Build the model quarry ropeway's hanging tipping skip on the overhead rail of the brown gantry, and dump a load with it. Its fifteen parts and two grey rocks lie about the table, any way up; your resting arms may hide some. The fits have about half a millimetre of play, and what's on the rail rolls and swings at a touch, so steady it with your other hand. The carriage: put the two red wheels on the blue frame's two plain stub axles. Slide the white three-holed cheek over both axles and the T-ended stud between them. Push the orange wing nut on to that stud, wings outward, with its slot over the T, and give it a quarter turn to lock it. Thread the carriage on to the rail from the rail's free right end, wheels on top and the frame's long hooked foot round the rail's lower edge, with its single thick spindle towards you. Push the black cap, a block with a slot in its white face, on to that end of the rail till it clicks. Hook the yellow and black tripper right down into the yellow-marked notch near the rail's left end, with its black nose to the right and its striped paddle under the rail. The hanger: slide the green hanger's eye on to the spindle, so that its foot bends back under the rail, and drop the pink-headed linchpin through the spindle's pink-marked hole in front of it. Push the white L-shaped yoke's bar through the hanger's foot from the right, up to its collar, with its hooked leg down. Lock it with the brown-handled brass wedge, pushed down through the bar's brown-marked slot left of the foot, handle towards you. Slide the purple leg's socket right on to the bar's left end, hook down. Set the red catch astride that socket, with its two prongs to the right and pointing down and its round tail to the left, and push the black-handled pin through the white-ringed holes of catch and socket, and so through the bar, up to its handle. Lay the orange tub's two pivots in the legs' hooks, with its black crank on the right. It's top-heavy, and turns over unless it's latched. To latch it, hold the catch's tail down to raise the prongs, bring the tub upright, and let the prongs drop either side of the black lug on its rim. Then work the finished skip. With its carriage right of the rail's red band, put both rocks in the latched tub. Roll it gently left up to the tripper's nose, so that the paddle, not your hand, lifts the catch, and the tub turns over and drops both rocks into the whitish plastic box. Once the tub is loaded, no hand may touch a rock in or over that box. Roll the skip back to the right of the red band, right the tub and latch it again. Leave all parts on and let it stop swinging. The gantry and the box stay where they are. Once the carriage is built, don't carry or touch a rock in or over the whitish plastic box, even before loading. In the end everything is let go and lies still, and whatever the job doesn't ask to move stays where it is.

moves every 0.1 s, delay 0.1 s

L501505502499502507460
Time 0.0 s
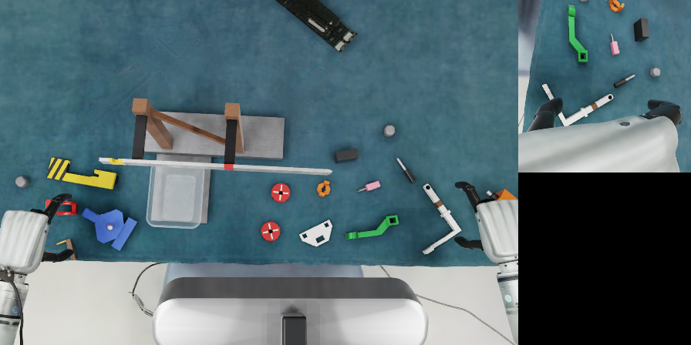C579 R601744283458585531491462592096e625668210 L413744277553580528502466594096e388669208

L502510503499504514460
L505516505498507521460
L505521506497509526474
L506522508497510528489
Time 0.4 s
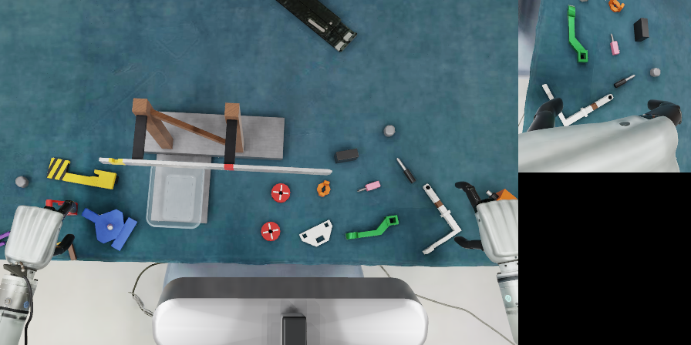C579 R601744283458585531491462592096e625668210 L413749278532592523518470594036e388668211

L506523508497510529500
L507522507496509527500
L508520506496507524500
L507517505497506519500
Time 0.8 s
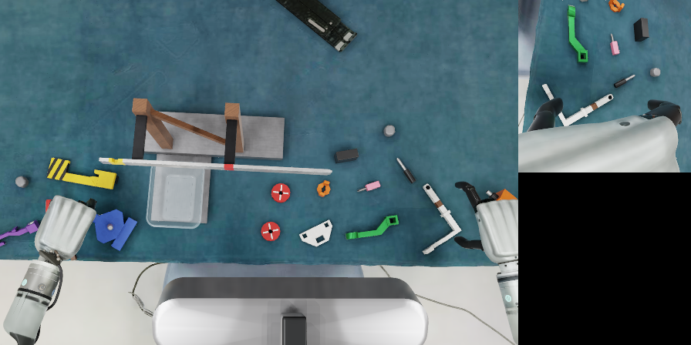C579 R601744283458585531491462592096e625668210 L414758281492598518541486590029e390668217

L506514504498505515500
L504510503499504512500
L504508502499503508500
L503505502499501504500
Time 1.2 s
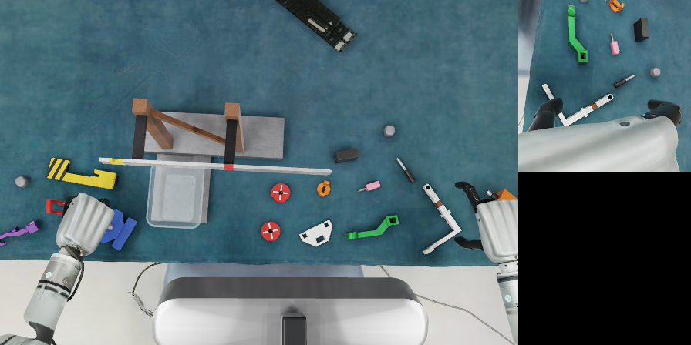C579 R601744283458585531491462592096e625668210 L416763283472594517549498587029e391671221

L502502501
hold
hold
hold
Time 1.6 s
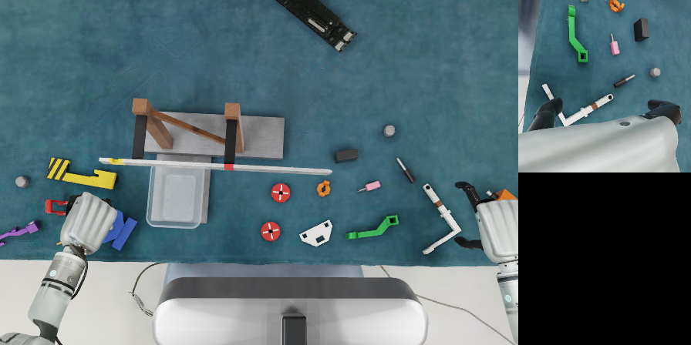C579 R601744283458585531491462592096e625668210 L416764283470594517549500587029e391672222

L500506501
L498512502
L497515502
L497515501
L498514500
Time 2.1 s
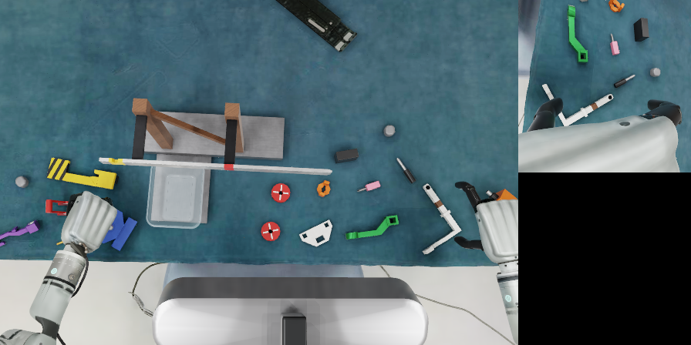C579 R601744283458585531491462592096e625668210 L415769284470594517549500587029e392675222

L498512500
L499507499500500500479
L500503498500500500479
L500501499500501500494
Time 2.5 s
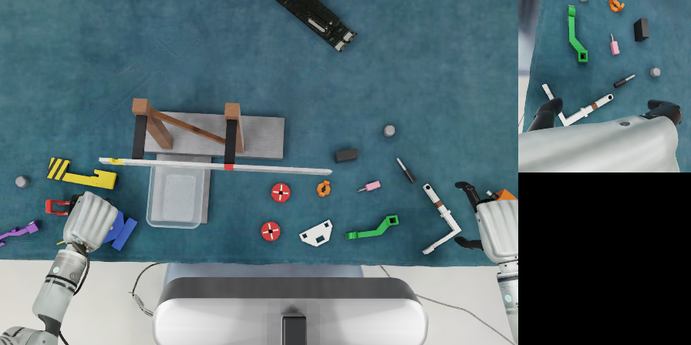C579 R601744283458585531491462592096e625668210 L414772284470594517549500587017e393678222

L500501499499501500494
L500501499499500500494
L500493499
L499485499
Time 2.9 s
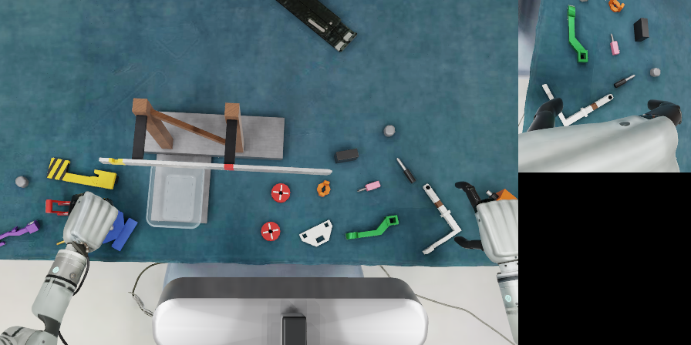C579 R601744283458585531491462592096e625668210 L415772284470594517549500587017e393677222

L498479501
L499479502
L500487502
L499495502
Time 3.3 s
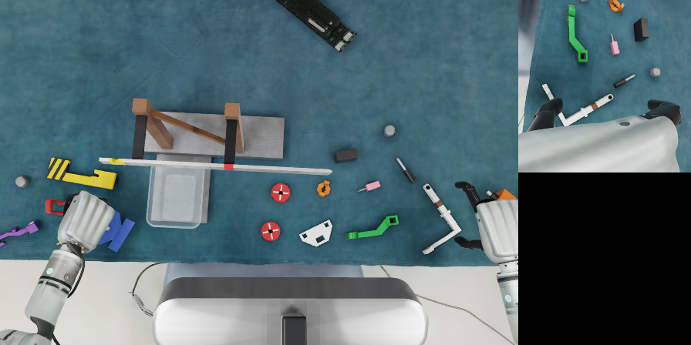C579 R601744283458585531491462592096e625668210 L415765284470594516549500587017e392671222

L500498501
hold
hold
hold
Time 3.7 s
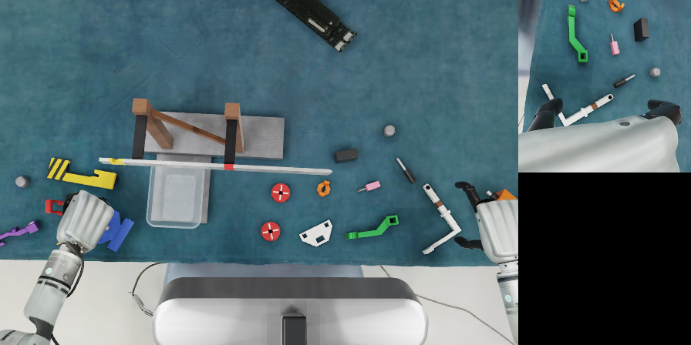C579 R601744283458585531491462592096e625668210 L415765284470594516549500587017e391671222

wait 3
R489504502498499500460
R478508504497497500460
R462513507495495501481
R454516510493495501500
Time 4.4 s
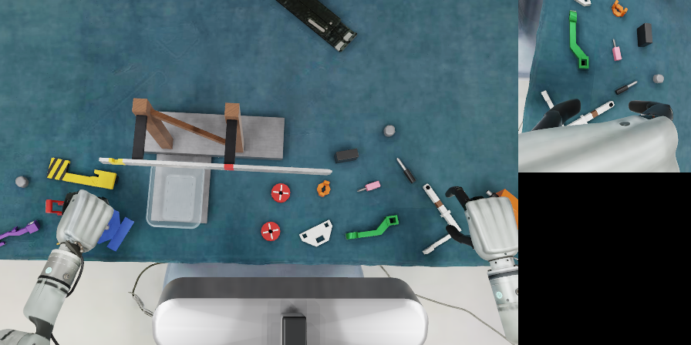C579 R595746284458586527489465593056e625669213 L414764284470594516549500587017e391670222

R444518511492494502500
R441519512492494502500
R439520511492493503500
R439519511492493502500
